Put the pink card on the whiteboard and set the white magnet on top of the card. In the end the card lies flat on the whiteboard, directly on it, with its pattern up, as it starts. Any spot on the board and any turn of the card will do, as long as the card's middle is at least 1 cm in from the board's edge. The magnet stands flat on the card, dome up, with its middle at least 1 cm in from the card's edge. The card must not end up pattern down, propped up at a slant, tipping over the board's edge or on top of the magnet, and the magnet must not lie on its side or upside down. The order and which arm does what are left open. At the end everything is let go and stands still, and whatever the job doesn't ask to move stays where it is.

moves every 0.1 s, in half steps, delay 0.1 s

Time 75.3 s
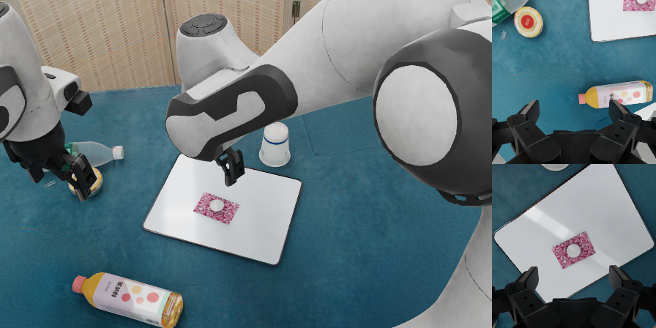C550 R482690398501600501565500424085e545565319 L421665369500600500592500460085e400559259

R498498496
hold
hold
hold
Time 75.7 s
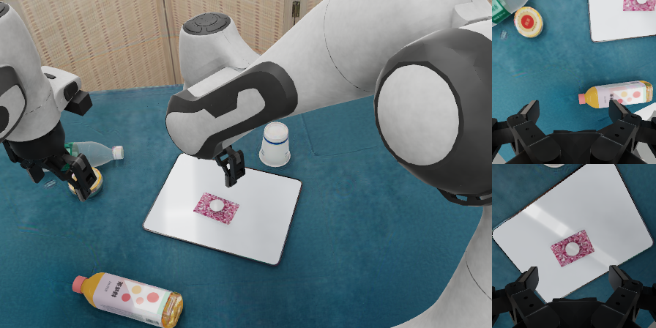C550 R482690397500600500565500424085e546565319 L421665369500600500592500460085e400559259

hold
hold
hold
hold
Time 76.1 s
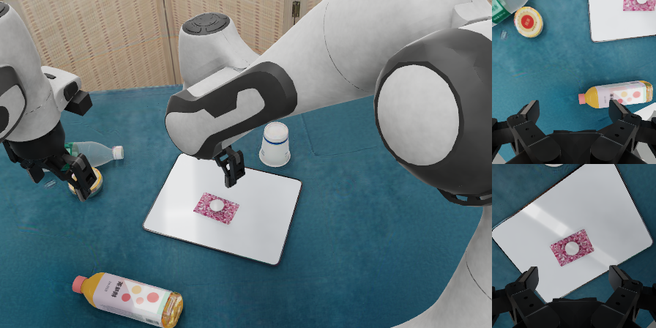C550 R482690397500600499566500424085e546565319 L421665369500600500592500460085e400559259

hold
hold
hold
hold
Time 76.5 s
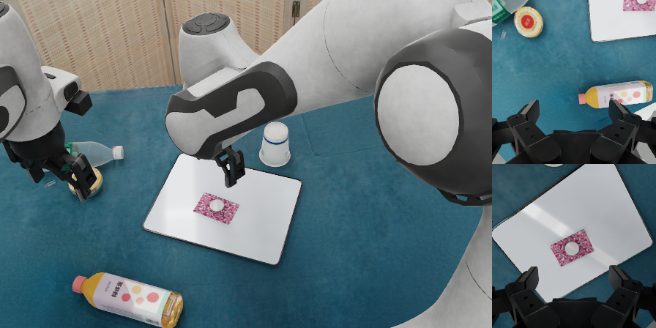C550 R482690397500600499565500424085e546565319 L421665369500600500592500460085e400559259

hold
hold
hold
hold
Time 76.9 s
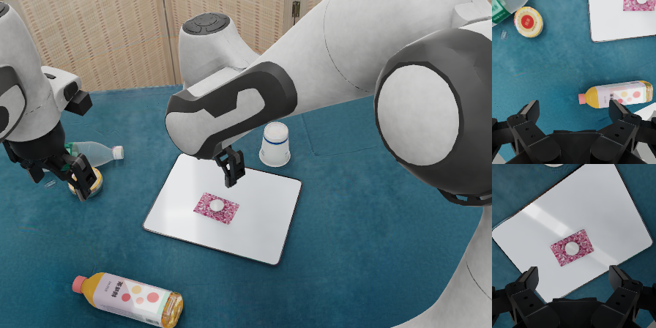C550 R482689397500600499565500424085e546565319 L421665369500600500592500460085e400559259

done
